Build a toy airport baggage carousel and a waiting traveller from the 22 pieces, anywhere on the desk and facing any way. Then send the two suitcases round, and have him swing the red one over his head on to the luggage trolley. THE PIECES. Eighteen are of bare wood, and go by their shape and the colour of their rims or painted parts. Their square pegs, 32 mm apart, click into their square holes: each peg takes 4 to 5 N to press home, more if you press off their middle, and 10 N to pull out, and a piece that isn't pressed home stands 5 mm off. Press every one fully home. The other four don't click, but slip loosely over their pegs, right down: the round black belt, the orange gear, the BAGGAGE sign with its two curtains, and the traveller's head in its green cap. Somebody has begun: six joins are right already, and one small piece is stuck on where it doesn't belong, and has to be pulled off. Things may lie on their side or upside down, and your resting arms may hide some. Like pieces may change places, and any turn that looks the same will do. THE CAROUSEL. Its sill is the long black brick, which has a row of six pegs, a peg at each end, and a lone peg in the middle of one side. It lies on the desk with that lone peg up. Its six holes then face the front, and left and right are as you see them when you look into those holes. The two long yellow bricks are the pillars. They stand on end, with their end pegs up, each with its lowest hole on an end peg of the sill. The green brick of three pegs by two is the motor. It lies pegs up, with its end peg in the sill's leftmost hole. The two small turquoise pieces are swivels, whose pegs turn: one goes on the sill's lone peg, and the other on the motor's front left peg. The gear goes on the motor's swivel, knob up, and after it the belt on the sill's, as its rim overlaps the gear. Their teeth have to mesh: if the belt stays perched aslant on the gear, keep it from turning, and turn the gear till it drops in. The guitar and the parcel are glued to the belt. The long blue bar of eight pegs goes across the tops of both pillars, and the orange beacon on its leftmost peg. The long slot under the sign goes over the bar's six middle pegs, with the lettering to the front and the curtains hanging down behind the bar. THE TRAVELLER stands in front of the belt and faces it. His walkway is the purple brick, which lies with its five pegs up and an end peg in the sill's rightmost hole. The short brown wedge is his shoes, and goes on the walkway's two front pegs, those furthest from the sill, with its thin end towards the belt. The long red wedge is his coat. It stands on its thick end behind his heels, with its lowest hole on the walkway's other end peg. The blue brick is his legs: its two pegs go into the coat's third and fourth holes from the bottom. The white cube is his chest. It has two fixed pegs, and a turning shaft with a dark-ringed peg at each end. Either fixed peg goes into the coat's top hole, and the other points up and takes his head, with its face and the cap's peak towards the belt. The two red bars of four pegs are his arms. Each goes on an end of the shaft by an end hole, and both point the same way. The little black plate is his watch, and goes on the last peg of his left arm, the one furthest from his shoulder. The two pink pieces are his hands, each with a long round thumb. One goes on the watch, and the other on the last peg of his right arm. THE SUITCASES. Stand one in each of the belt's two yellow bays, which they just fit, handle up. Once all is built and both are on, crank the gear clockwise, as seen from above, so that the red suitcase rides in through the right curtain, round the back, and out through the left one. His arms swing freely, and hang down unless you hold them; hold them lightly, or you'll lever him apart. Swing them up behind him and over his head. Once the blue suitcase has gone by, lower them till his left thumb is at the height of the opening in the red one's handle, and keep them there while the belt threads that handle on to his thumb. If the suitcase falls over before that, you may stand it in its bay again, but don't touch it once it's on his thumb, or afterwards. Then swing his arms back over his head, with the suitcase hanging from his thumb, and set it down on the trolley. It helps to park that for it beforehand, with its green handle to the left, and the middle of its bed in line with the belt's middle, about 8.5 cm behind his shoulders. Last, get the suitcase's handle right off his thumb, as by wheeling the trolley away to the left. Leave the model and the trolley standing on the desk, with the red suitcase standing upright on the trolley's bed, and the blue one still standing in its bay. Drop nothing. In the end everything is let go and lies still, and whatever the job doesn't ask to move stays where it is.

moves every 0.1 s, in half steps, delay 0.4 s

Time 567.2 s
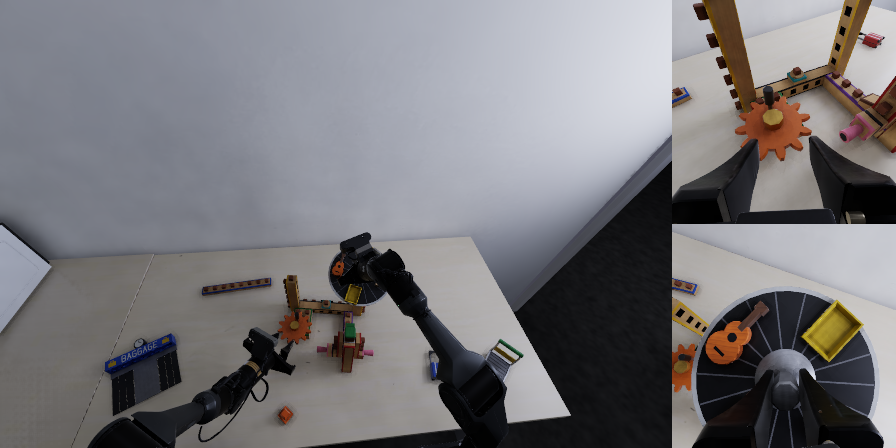C546 R519668366487583554590487541020 L466713335542551576588498453044

R437494494508482500490
R425502494510478499490
R442492497510482502490
R445490497511484503490
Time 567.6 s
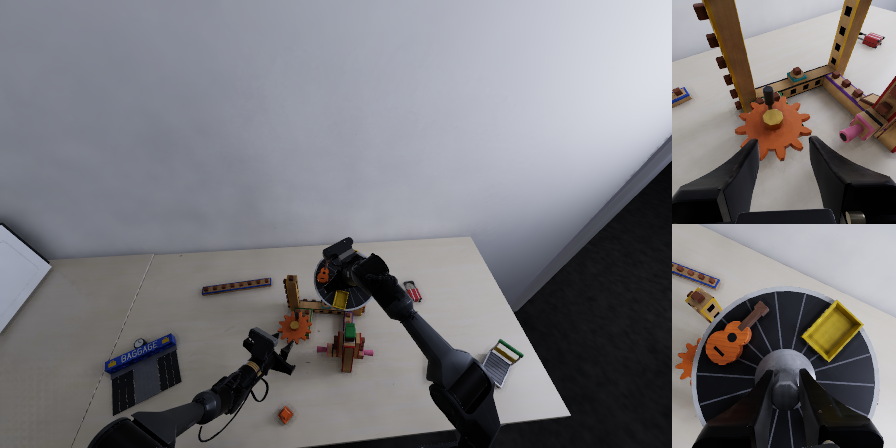C546 R509670363483583553585485551020 L466713335542551576588498453044

R449486499511486503490
R449486499513486505490
R452486499511486503490
R463478502511490506490
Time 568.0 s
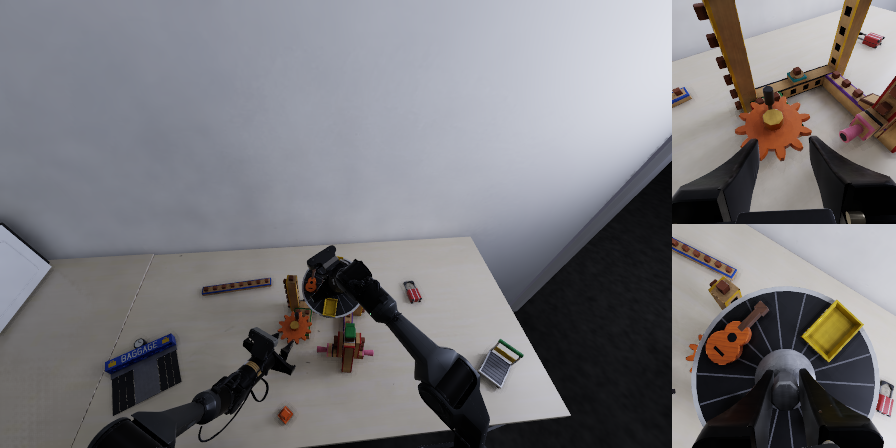C546 R500677361481585549579483559020 L466713335542551576588498453044

R476478501511490506490
R484476501511492506490
R486478500511492506490
R487476498510492507490
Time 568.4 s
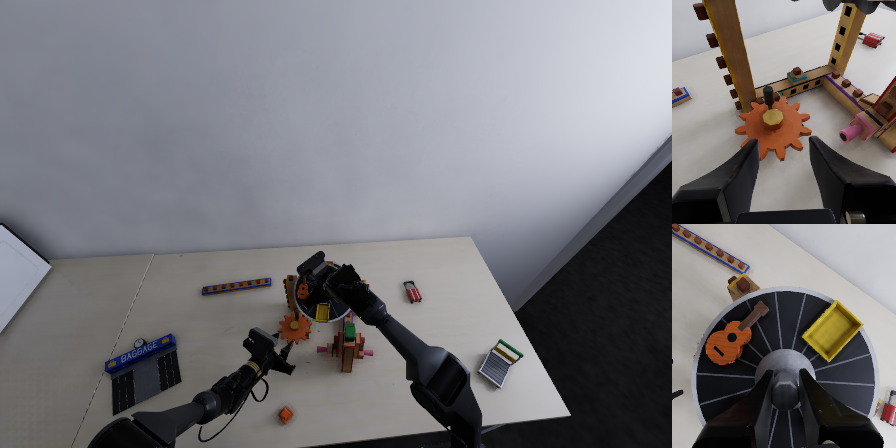C546 R493681359480586547575482563020 L466713335542551576588498453044

R494470503511494509490
R501464504512496510490
R503458503512496510490
R504456504512496510490
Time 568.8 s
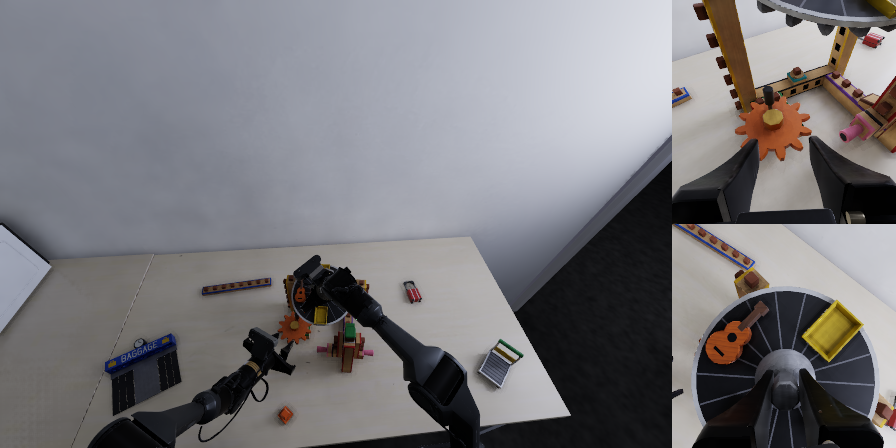C546 R493684359481586546574482565020 L466713335542551576588498453044

R501454507512498510490
R500454508511498512490
R497454508511500512490
R497454508511500512490
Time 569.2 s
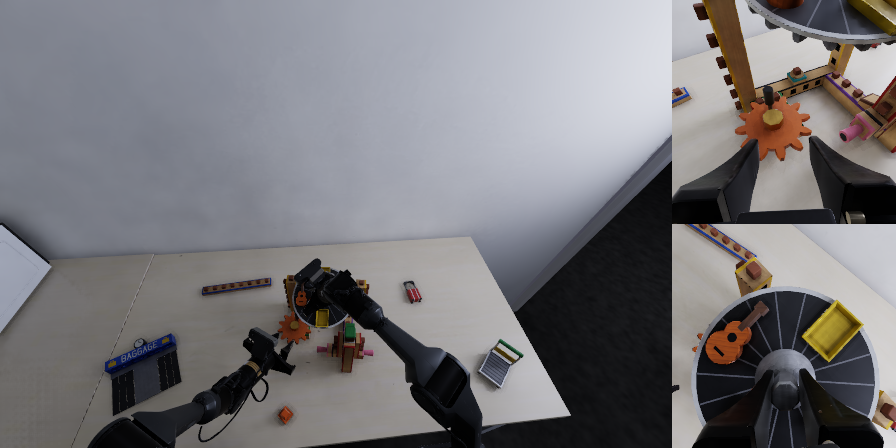C546 R494686358480586546572481567020 L466713335542551576588498453044

R497454508511500512490
R497454508511498512490
R497454508511498512490
R497454508511500512490
R496454507511500512490
R496454507511500512490
R496454507510498510490
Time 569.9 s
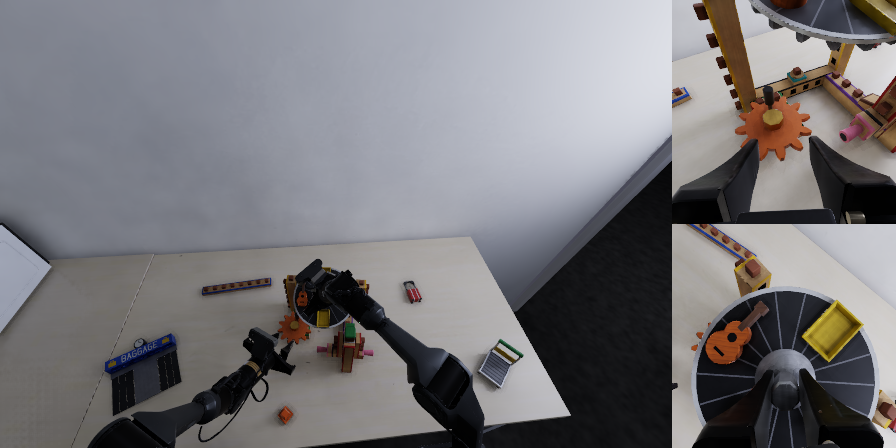C546 R494686358480586546572481567020 L466713335542551576588498453044

R496454507510498510490
R496454507511498512490
R496454507511500512490
R496454507510500510490
R494452508510500510490
R495454510511500509490
R497454508511500509490
R497458506510500510490
R497458506510498510490
R497458506510498507490
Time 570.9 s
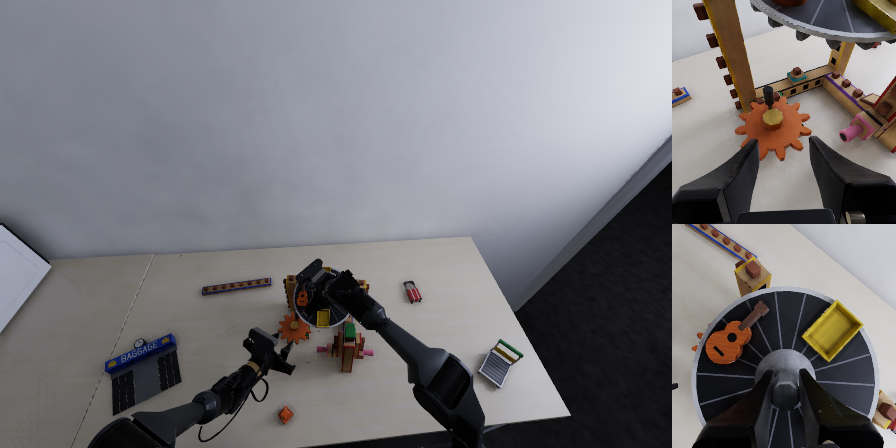C546 R494685358479586547572481567020 L466713335542551576588498453044

R498458507511500509490
R496456507510500510490
R496458507510500510490
R497456508511498509490
R497466508507500510490
R498476510504500510490
R500494511500500511490
R498512513493500513490
R498526516487500512490
R497528517486500511490
R495512515491498511490
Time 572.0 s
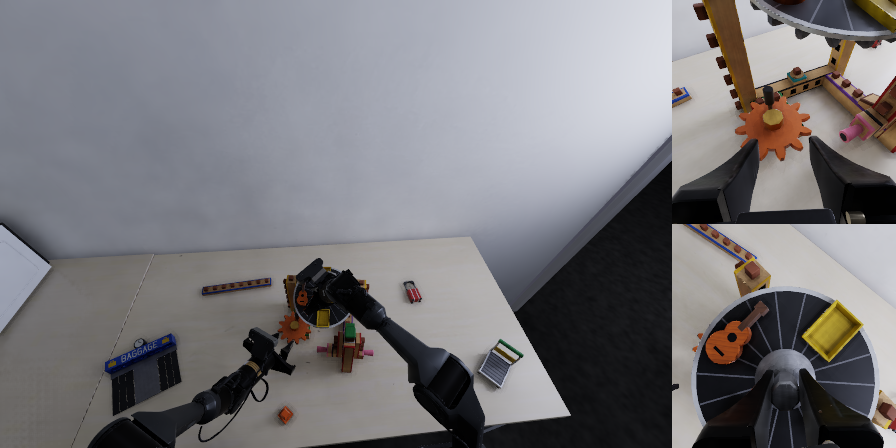C546 R494686358479587545573483567020 L466713335542551576588498453044

R494504514495498510490
R494496514497500511490
R492494515498500510490
R492492515498500510490
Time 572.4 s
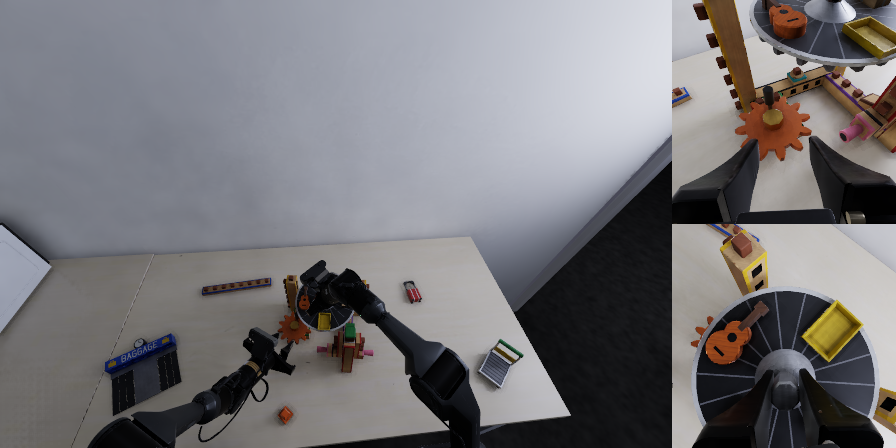C546 R495696360478591535573492567020 L466713335542551576588498453044

R491482514501500510490
R493480513503500509490
R494480511503500509490
R495482513503500509490
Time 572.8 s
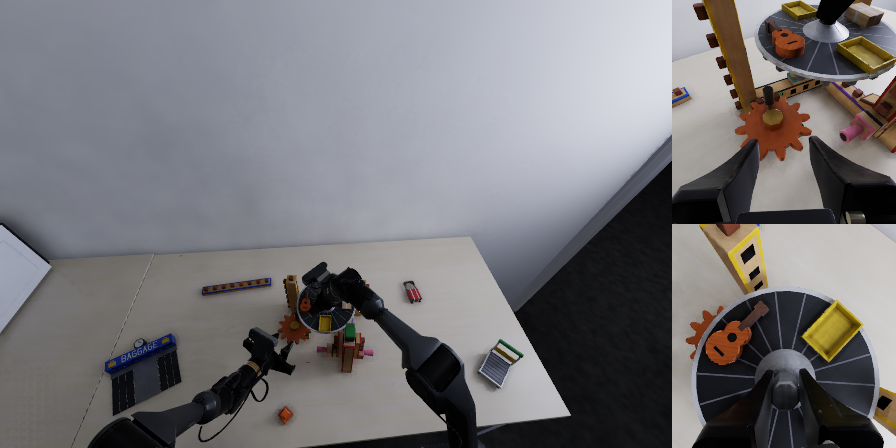C546 R496701360477592530574496568020 L466713335542551576588498453044

R494484514503500509490
R494480514503500509490
R493474513505500509490
R494468511505500509490
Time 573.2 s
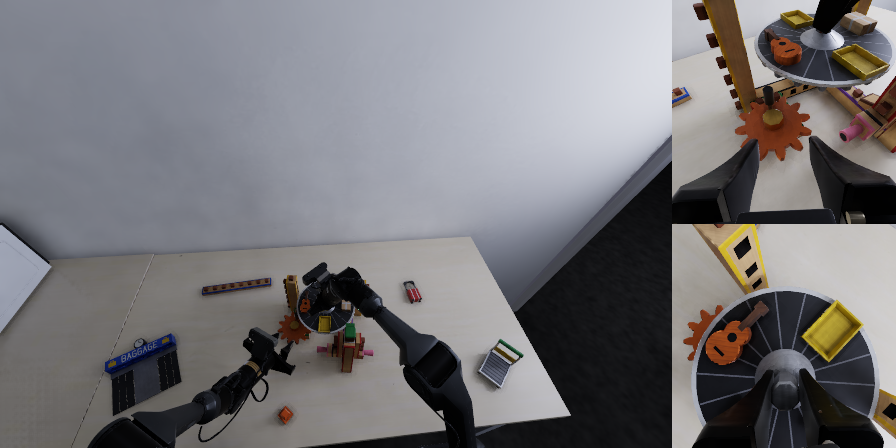C546 R496703361477593528574498568020 L466713335542551576588498453044

R493466510507500507490
R493466510507500507490
R494468508507500507490
R494468508507500507490
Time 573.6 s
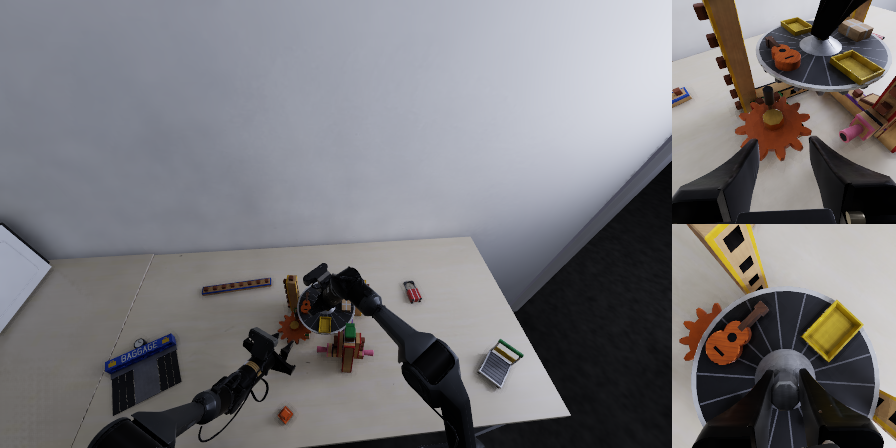C546 R496705361477593527574499568020 L466713335542551576588498453044

R494468508507500507490
R494468508507500507490
R494470508507500507490
R494470508507500507490
R496470507507500507490
R496470507507500507490
R494470508505500506490
R496470507505500506490
R496470507507500507490
R497474506504500507490
R497476506504500507490
R497476506505500506490
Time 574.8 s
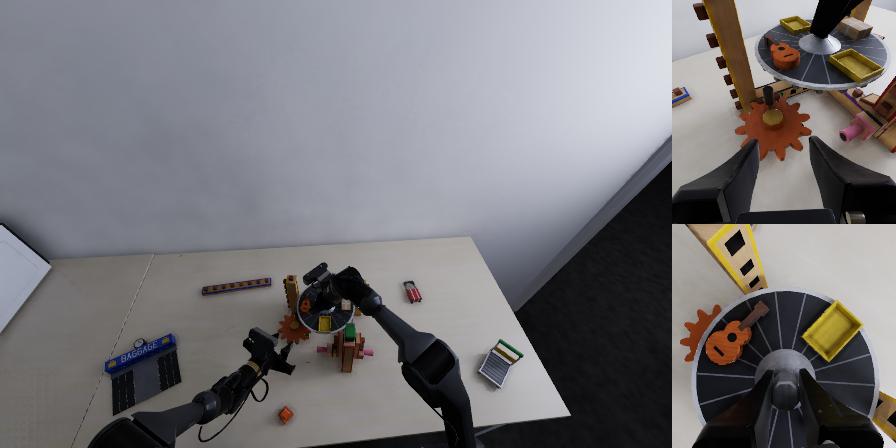C546 R495704362476593528574499568020 L466713335542551576588498453044

R497474506505500506490
R497476506505500506490
R496476504505500506490
R496476504505500506490
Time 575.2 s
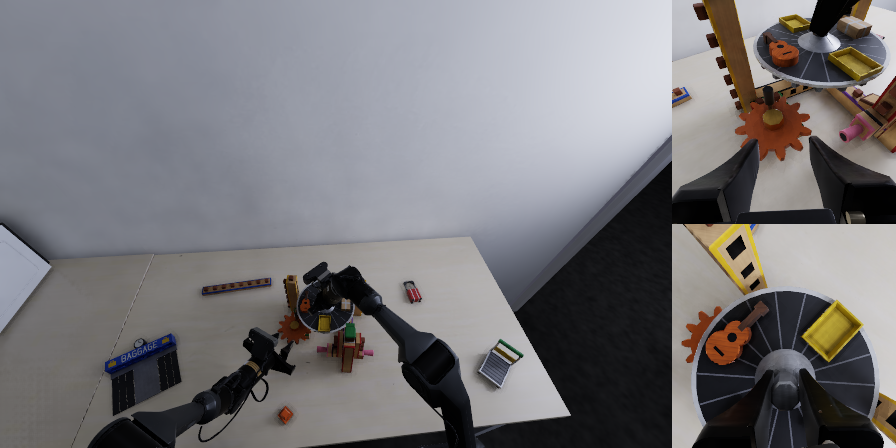C546 R495704362475593527574499568020 L466713335542551576588498453044

R497476506505500506490
R497474506505500506490
R496474504505500506490
R495480518505500506490
R493484531503498506490
R494490544503498506490
R499498548
R501508545
R502512542
R499502528
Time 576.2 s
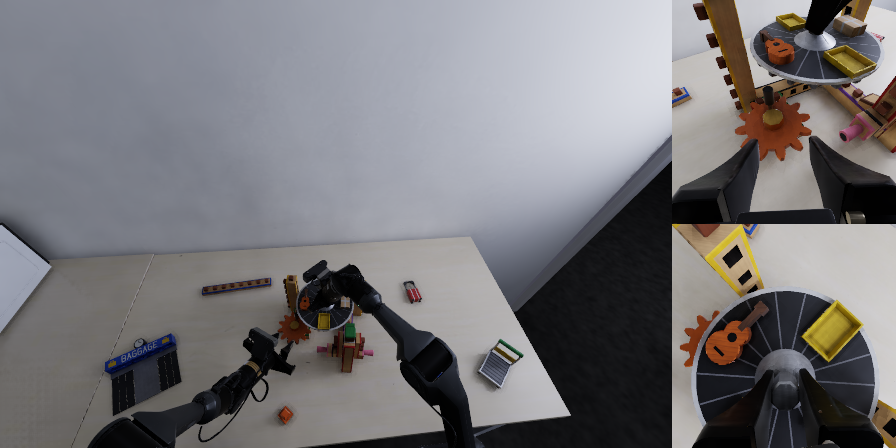C546 R495704366474593528573500568020 L466713335542551576588498453044

R498502521
R495502515504500504490
R495504515505500506490
R495500515505500506490
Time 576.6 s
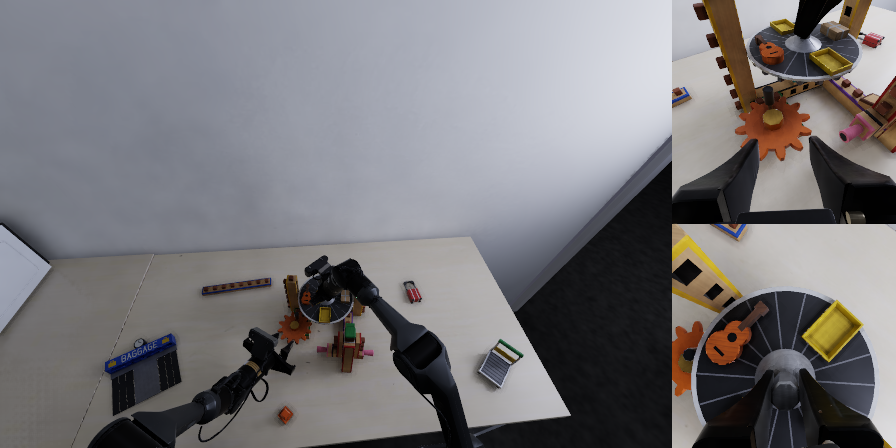C546 R496709372475593527573500568020 L466713335542551576588498453044

R495498513505500506490
R495498510504500504490
R495498510504500504490
R495500510504500504490
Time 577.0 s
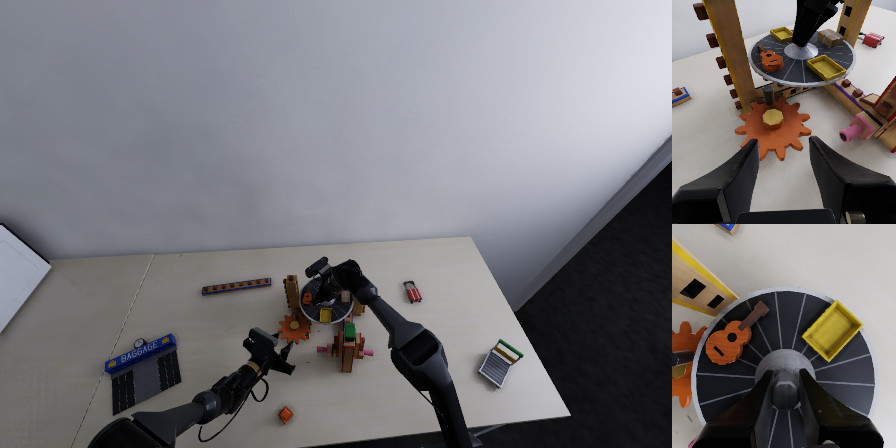C546 R496713373475593526573500569020 L466713335542551576588498453044

R495502510505500506490
R495496510505500506490
R495490510505500506490
R495482510505500506490
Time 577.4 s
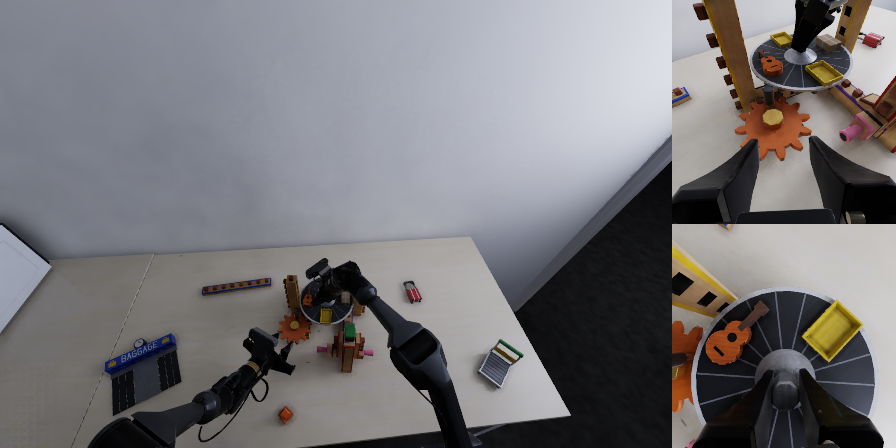C546 R496715373476594526573500569020 L466713335542551576588498453044

R494480508505502506490
R494482508505502506490
R494480508505502506490
R494480508505500506490
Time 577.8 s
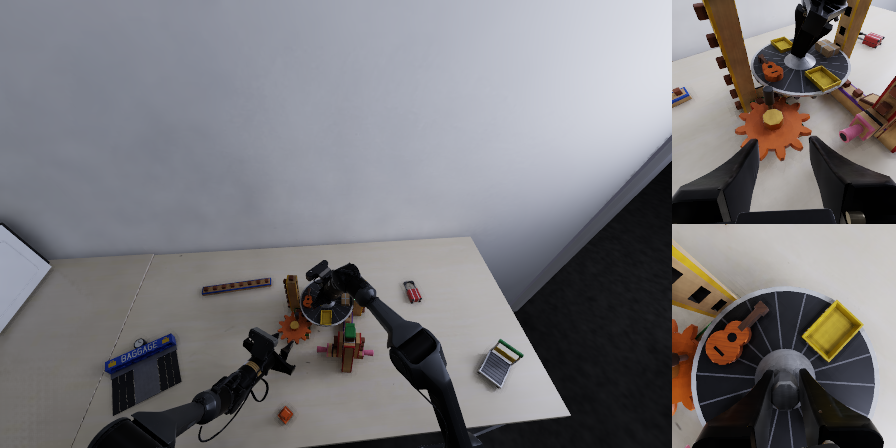C546 R496717373476593526572500569020 L466713335542551576588498453044

R494480508505500506490
R494480508505500506490
R494480508505502506490
R494480508505502506490
R494480508505502506490
R496480507504500504490
R496480507504500504490
R496480507504500504490
R496480507504502504490
R496480507504502504490
R496482507503502506490
R497484506
R497484506
R497484506
R497484506
R497484506
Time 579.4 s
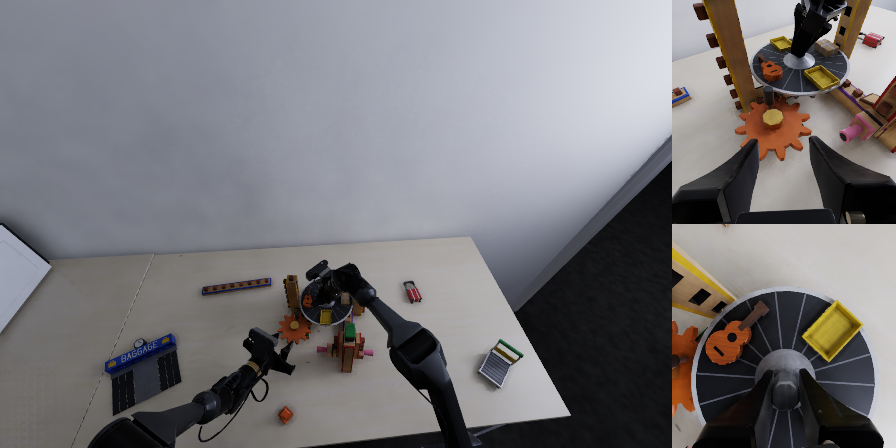C546 R496717373475593526573500569020 L466713335542551576588498453044

R497484506
R497484506
R497486506
R497486506
R497488503
R499490501
R499492501
